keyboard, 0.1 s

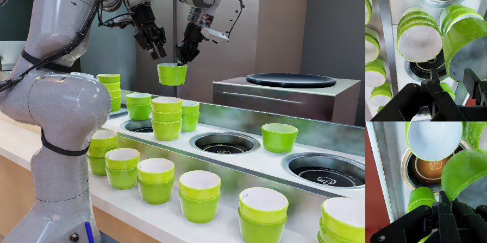R -8 108 1172, -38 92 12, -60 -14 -79, 6. L -83 58 1088, 37 92 -9, 57 -15 81, 40. Camera 345, 0 27 96, 100 0 0

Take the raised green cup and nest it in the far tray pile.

R> x6 L> x1
